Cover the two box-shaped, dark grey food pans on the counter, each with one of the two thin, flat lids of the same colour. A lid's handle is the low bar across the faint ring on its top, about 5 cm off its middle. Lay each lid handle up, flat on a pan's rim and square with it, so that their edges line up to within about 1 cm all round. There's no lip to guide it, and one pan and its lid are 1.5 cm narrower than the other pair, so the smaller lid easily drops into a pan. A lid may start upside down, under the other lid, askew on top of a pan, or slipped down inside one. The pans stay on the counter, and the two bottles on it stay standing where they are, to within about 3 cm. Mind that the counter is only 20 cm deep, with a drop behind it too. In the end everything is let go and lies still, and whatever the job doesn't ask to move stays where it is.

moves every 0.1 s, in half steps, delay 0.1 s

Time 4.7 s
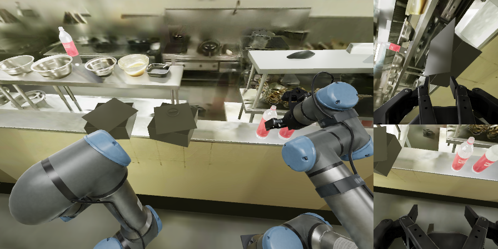C545 R596634376500588547600499502087 L382681409471529591543589486040

L457608550527530558500
L465604550525528555500
L471592548523524549500
L482558543514516531500
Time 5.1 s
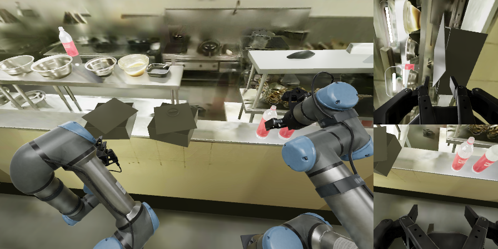C545 R596634376500588547600499502087 L376698418482505598508600496040

L486536537509508519500
L497510522502502506500
L497506510
hold
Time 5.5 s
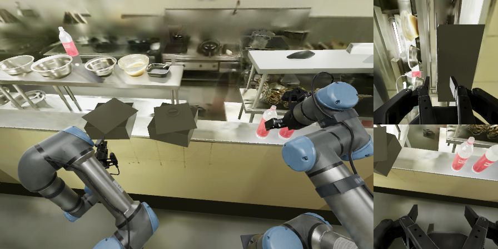C545 R596634376500588547600499502087 L374703423486500599500600500040

hold
hold
L499500512
L499500524
L498498538
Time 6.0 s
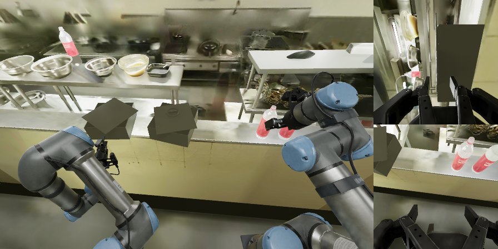C545 R596634376500588547600499502087 L374703424486500599500600500040

L496498540
L496498542
L496498542
L496500542
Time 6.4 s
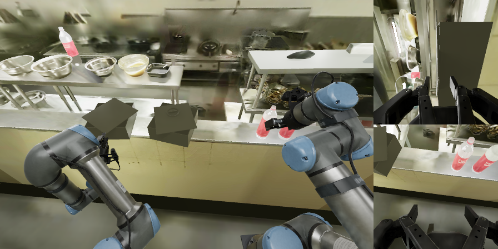C545 R596634376500588547600499502087 L373702432486500599500600500040

L496502544
L494504542
L496502544
L496502538
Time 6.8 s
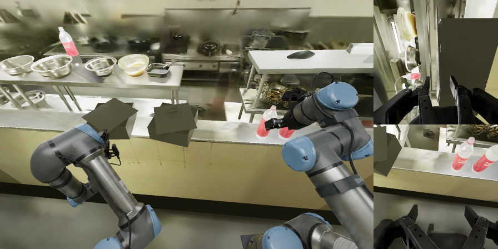C545 R596634376500588547600499502087 L372702438486500599500600500040

L496502536
L497504522
L499502510
hold
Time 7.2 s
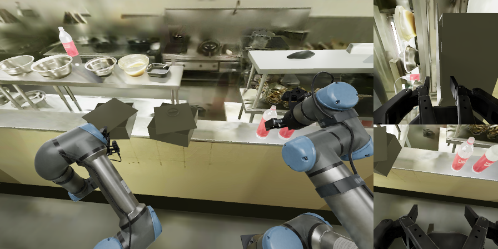C545 R596634376500588547600499502087 L371702444486500599500600500040

hold
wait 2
L500502500500502498460
L500502500500502498460
L500502500500500500461
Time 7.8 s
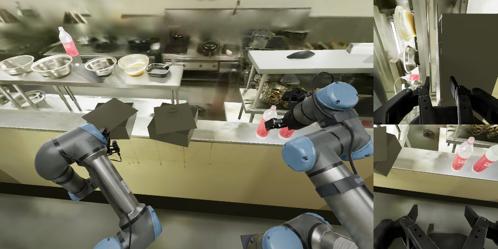C545 R596634376500588547600499502087 L371702444487500599501600500025

L500502500500500500476
L500502500500500500490
L500502500500500500495
L498502500500500500495
